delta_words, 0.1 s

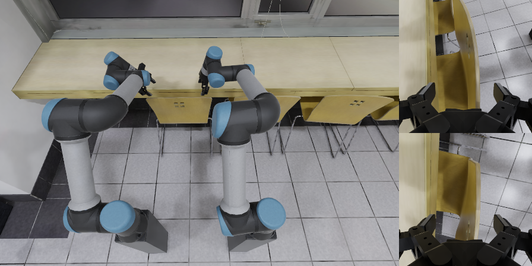R 6 937 927, -23 96 13, 17 17 -97, 85. L -289 938 926, 59 80 5, -16 18 -97, 85. Camera 1090, 0 84 54, 100 1 0

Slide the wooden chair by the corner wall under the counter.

done
